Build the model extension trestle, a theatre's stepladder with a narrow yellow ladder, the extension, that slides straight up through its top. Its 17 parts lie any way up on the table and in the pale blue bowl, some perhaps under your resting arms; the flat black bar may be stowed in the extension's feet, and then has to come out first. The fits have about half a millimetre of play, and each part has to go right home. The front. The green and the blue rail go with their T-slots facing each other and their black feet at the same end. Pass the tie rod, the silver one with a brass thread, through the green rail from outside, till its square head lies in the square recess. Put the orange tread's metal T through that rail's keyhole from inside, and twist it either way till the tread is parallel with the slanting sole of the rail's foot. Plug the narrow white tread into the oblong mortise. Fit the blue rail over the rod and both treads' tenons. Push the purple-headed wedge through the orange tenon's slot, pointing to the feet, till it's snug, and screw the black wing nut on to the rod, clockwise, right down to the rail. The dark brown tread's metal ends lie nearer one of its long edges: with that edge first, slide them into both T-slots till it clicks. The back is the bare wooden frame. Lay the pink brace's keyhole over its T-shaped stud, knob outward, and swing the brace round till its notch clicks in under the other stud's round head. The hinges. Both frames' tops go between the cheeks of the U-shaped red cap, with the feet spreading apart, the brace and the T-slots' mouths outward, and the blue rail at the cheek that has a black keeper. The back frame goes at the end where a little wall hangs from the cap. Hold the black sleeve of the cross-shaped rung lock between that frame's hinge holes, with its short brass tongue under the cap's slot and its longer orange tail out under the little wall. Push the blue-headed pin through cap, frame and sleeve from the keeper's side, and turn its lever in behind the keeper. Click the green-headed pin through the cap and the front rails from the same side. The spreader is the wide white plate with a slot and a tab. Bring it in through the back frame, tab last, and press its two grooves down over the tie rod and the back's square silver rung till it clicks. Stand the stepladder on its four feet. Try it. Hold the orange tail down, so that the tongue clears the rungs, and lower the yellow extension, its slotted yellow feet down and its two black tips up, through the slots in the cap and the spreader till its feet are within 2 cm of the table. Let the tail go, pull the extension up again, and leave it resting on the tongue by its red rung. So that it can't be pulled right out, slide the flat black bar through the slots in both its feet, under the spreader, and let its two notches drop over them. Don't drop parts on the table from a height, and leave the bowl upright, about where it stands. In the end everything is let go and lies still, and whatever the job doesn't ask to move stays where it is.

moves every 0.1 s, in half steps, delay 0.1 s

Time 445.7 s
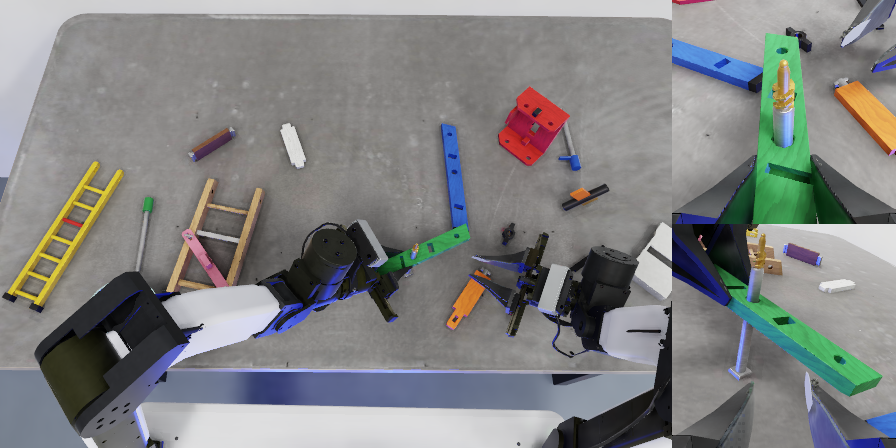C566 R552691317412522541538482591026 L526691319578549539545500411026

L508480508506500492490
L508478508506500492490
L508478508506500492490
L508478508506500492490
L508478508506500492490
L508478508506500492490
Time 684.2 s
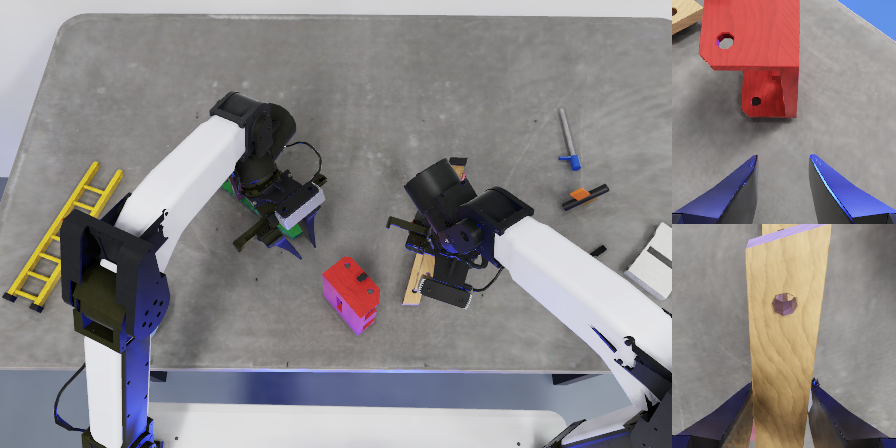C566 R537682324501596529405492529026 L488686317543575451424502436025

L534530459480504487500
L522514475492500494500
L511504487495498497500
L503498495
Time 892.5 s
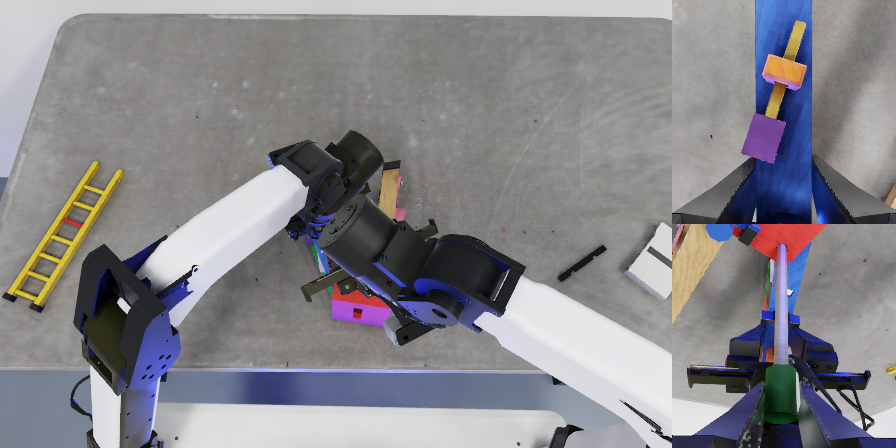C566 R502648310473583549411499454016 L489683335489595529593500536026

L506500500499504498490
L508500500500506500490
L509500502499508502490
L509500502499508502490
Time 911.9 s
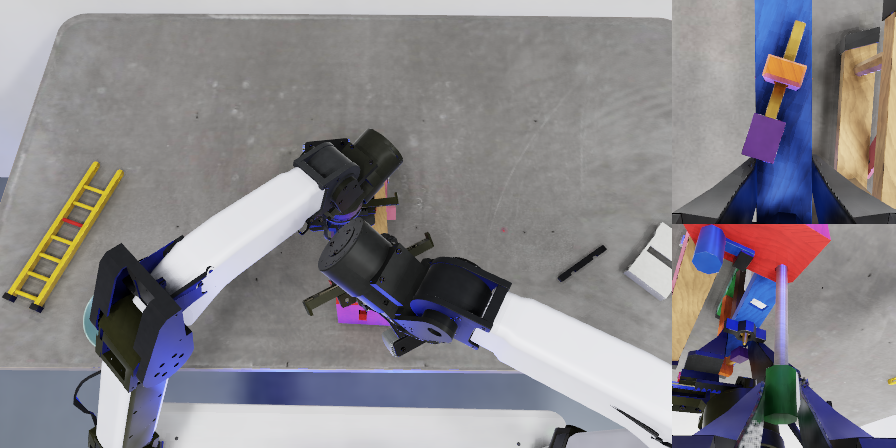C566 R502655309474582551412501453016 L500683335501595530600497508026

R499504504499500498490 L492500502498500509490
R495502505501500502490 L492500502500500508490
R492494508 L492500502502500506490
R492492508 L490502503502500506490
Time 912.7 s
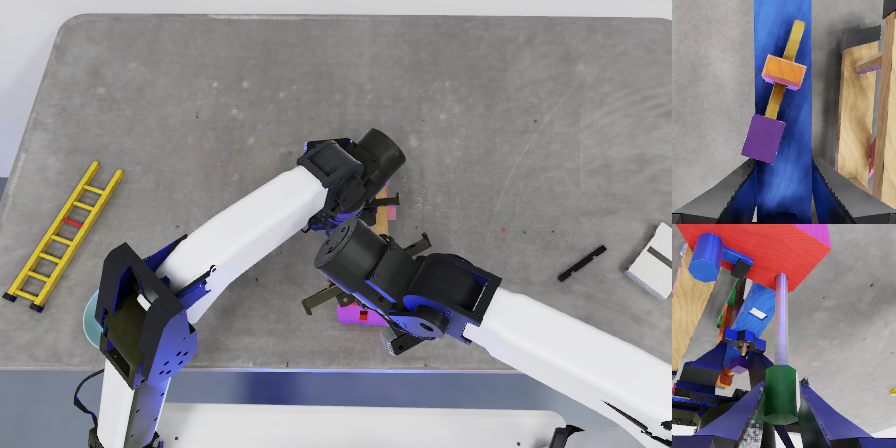C566 R502658309475583549412501453016 L500683335500596529600498508026

R491512507 L490502503502500506490
R491510507504500505490 L493500504502500506490
R491510507504500505490 L491502505502502506490
R491510507504500505490 L490502503502502506490
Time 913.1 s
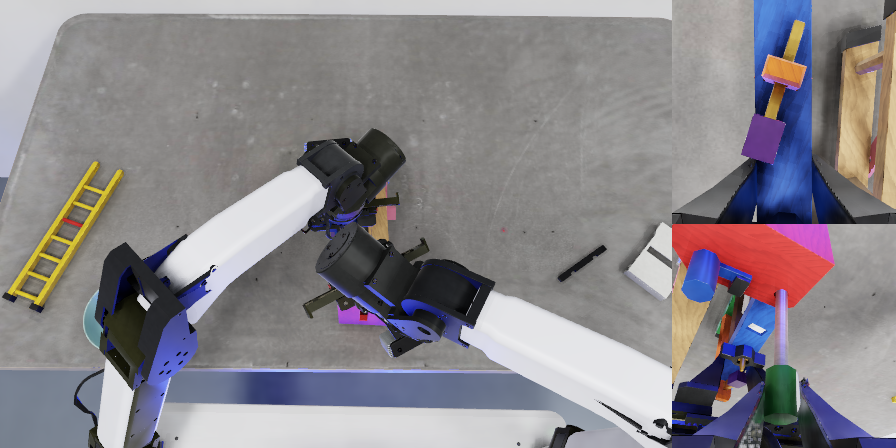C566 R502662309475584549412502453016 L500683335499596529600498508026

R491510507504500505490 L493500504502502506490
R491510507504500505490 L491502505502500506490
R491510507505500505490 L491502505502500506490
R491508507505500505490 L491502505502500506490
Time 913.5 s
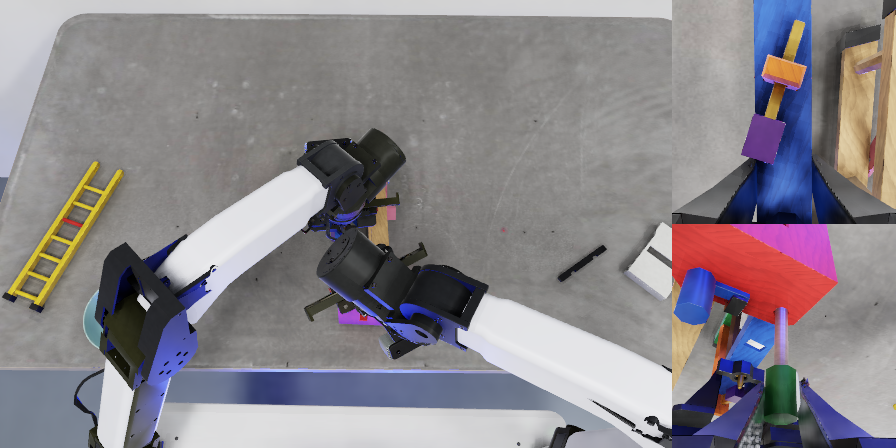C566 R502666309475584549412501453016 L500683335500596529600498508026

R490504507505500505490 L491500505502500506490
R490502509504500505490 L491502505502500506490
R490502509504500505490 L491502505502500506490
R490504507505500505490 L491502505502502506490
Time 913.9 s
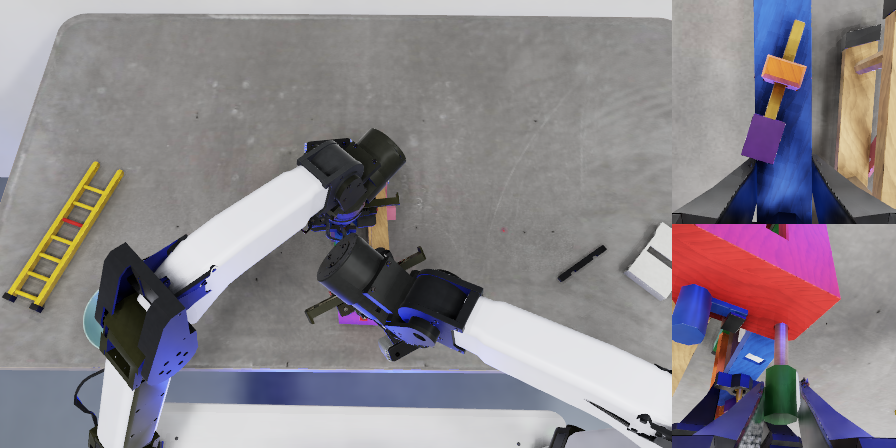C566 R502669309475584548412501453016 L500683335499596529600498508026

R490502507505500505490 L491502505502502506490
R490496509505500505490 L491502505502500506490
R490492507505500505490 L491502505502500506490
R491490507505500505490 L491502505502500506490
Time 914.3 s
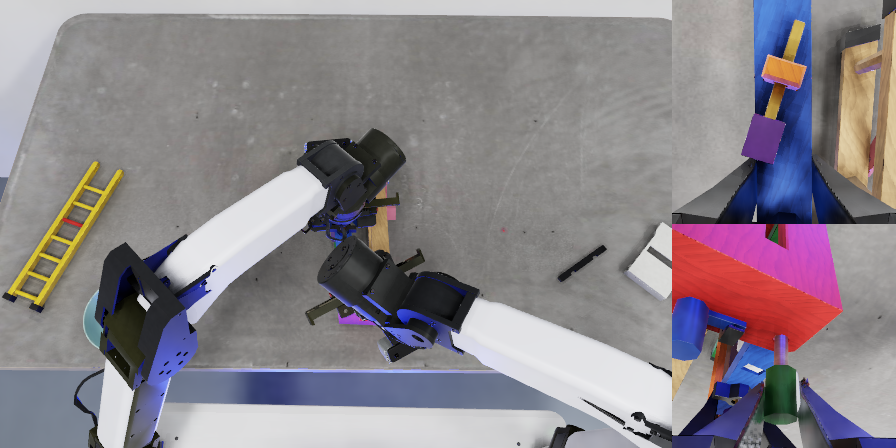C566 R502671309475584548412501453016 L500683335499596529600498508026

R490488509505500505490 L491502505502500506490
R490490509505500505490 L491502505502500506490
R491490507505500505490 L491502505502500506490
R490488507505500505490 L491500505502500506490
R490488509505500505490 L491500505
R491490507505500505490 L493500504
R491488507505500505490 L493500504
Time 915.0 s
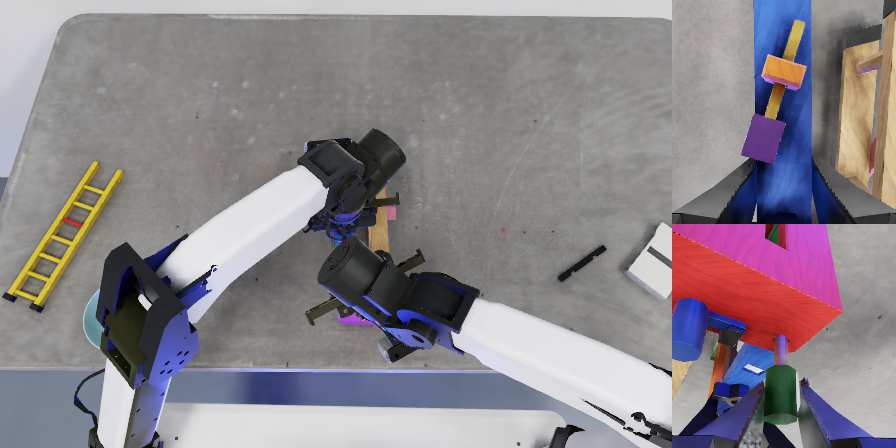C566 R502671309475584549412501453016 L500683335499596529600499508026

R490488509505500505490 L493500504
R492490508505500505490 L493500504
R491488507505500505490 L493500504
R491488507505500505490 L493500504
R492490508505500505490 L493500504
R492488508505500505490 L493500504
R490488507505500505490 L493500504
R491488507505500505490 L493500504
R492490508505500503490 L495500504
R492488508505500503490 L495500504
R492488508505500503490 L495500504
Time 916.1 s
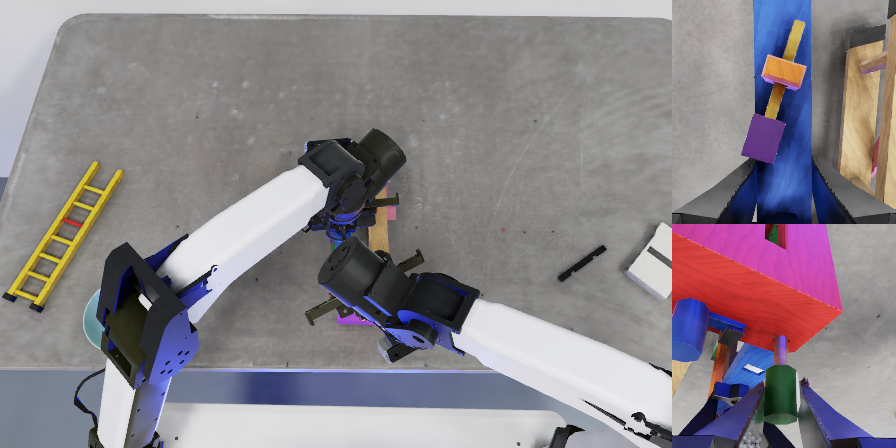C566 R501671309475584548412501453016 L500683335498596529600499508026

R494490508505500505490 L497500503
R494490508505500505490 L495500504
R494488508505500505490 L495500504
R494488508 L497500503
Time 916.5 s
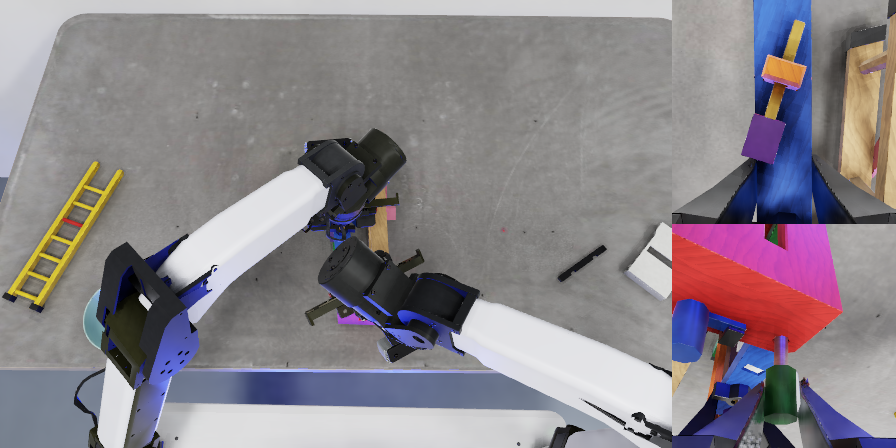C566 R501671309474584548412501452016 L500683335498596529600499508026

R494488508 L495500504
R492494508 L495500504
R492498508 L497500503
R494502508 L497500503
R494504508
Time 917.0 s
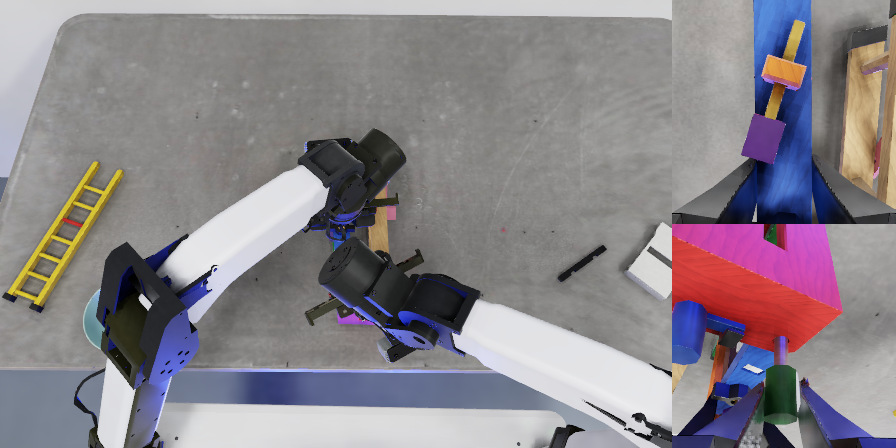C566 R501671309474583549412500452016 L500683335498596529600500508026

R494506508
R494506508
R494506508
R494506508
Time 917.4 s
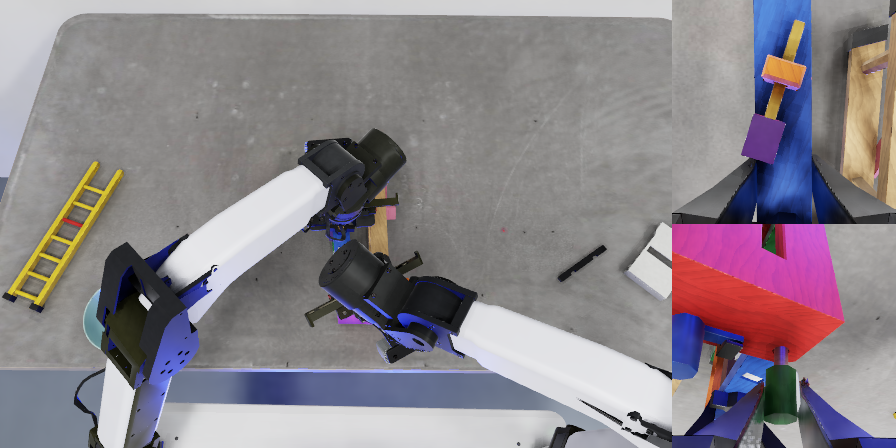C566 R501672309473583549412500452016 L499683335497595530600500508026

R494510508
R494512508
R494514508
R493512506
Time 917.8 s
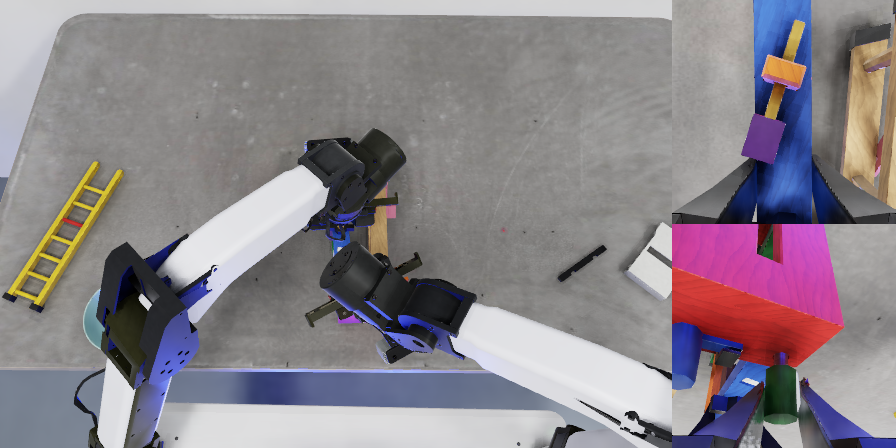C566 R501674309473583549412500452016 L499683335497595530600501508026

R495506505
R495504505
R495504505
R495504505
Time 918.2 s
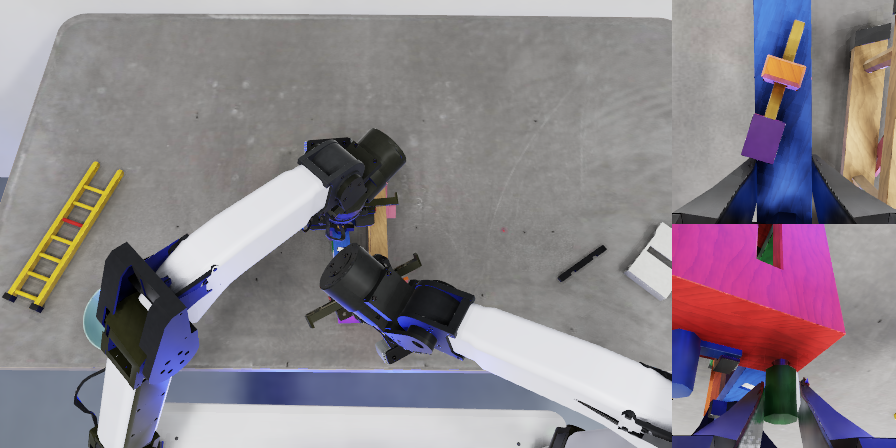C566 R501674309473582550412500452016 L499683336497595530600501508026

R495504505
R495504505
R495504505
R495504505
R495500505
R495498505
R495494505502502499490
R495492505 L500502500499500498490
R495494505501502498490
R497496505 L504502499499502496490
R497496505501500498490 L504502499
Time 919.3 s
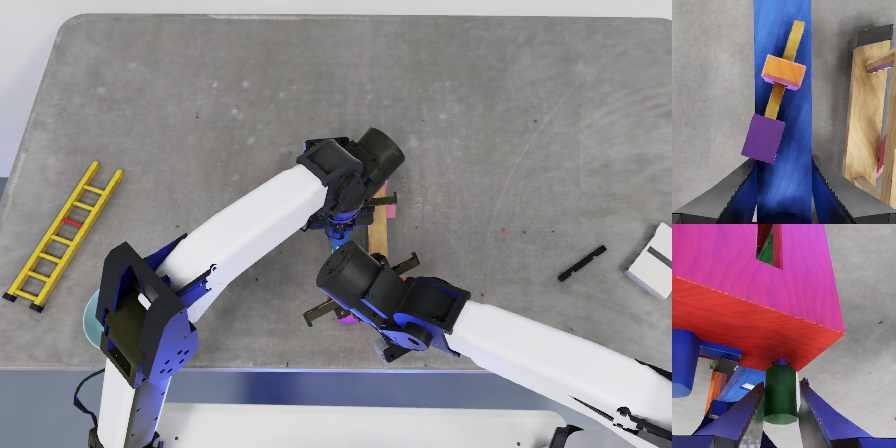C566 R501674310474583549412501453016 L499683336498595530600500508026

R497496505 L503502497498502494490
R497498503 L503502497
R497500505
R497502505
